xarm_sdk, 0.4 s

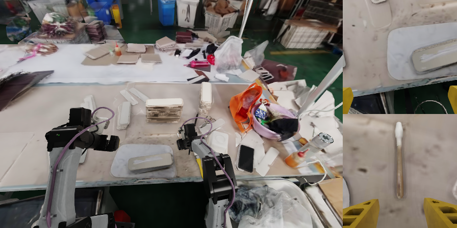R 464 -98 51, 48 19 -85, 38 -93 0, 47. L 281 270 304, 48 -1 -88, -2 -100 0, 94. Camera -56 -38 879, 68 3 -73, 7 -100 2
right.set_servo_cartesian([464.4, -97.6, 50.6, 179.7, -31.5, 22.3])
right.set_gripper_position(419)
left.set_servo_cartesian([280.8, 269.7, 304.0, -179.9, -28.7, -1.1])
left.set_gripper_position(850)

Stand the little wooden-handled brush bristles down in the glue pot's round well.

right.set_servo_cartesian([481.0, -89.3, 15.3, 179.8, -31.2, 22.0])
right.set_gripper_position(305)
